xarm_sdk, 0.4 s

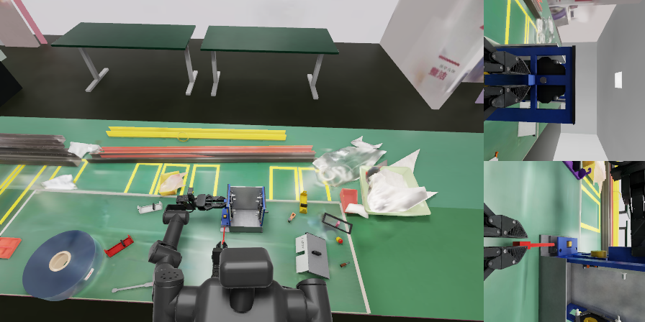R 348 116 48, 87 3 -49, 3 -100 0, 14. L 523 110 213, 3 -100 3, -100 -3 0, 18. Camera -105 0 1324, 64 2 -77, 4 -100 1
right.set_servo_cartesian([348.4, 115.5, 48.0, 179.6, -60.4, 2.1])
right.set_gripper_position(111)
left.set_servo_cartesian([522.9, 110.5, 213.2, 9.3, -88.3, 82.6])
left.set_gripper_position(142)

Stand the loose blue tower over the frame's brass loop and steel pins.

right.set_servo_cartesian([348.4, 115.5, 48.0, 179.7, -60.4, 2.0])
right.set_gripper_position(0)
left.set_servo_cartesian([522.7, 110.9, 203.1, 18.8, -88.8, 73.0])
left.set_gripper_position(25)
